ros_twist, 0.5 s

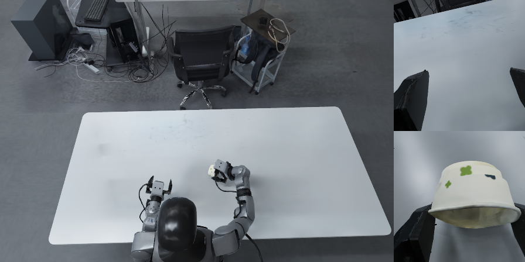R 359 -141 53, 32 64 -70, 92 -39 6, 67. L 303 124 106, 96 -12 -27, -16 -98 -13, 80. Camera -105 -48 1196, 53 0 -85, -1 -100 -1

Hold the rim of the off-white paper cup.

right_twist: {linear: {x: 0.009, y: 0.046, z: 0.088}, angular: {x: -0.24, y: 0.17, z: -0.21}}
right_gripper: {position: 0.064}
left_twist: {linear: {x: 0.020, y: -0.101, z: 0.069}, angular: {x: 0.58, y: -0.35, z: -0.20}}
left_gripper: {position: 0.080}
